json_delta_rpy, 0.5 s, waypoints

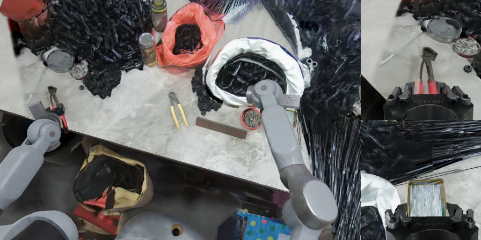R 704 -190 92, 27 -41 -87, -95 -26 -17, 75. L 335 674 61, 44 55 -71, 78 -63 0, 44. Camera 160 -7 1143, 31 16 -94, 46 -89 0

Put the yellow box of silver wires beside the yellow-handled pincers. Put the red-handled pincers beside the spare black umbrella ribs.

{"right": {"position": {"x": 2.3, "y": -3.0, "z": 2.8}, "rotation": {"roll": -0.3, "pitch": -0.4, "yaw": -0.1}, "grip": 0.34}, "left": {"position": {"x": 1.2, "y": -0.3, "z": 2.4}, "rotation": {"roll": 0.2, "pitch": -0.2, "yaw": -0.1}, "grip": 0.00}}
